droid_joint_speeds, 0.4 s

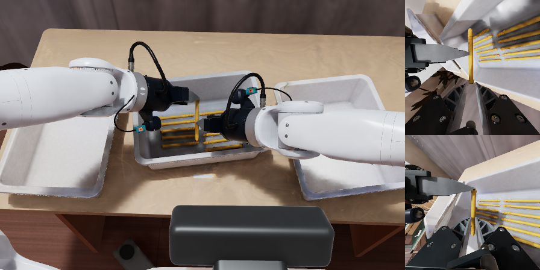R joints -9 -46 -23 -105 124 3 -10, 442 40 131, 41 71 -58, 40 -71 -58, 6. L joints -16 -43 47 -97 47 -10 12, 494 58 165, 38 -71 -59, 40 70 -59, 15. Camera -10 32 835, 51 1 -86, 1 -100 0

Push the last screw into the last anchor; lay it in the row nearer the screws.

[0.00, 0.00, 0.00, 0.00, 0.00, 0.00, 0.00, 1.00, -0.05, 0.07, 0.02, -0.04, 0.03, -0.04, 0.00, 0.80]
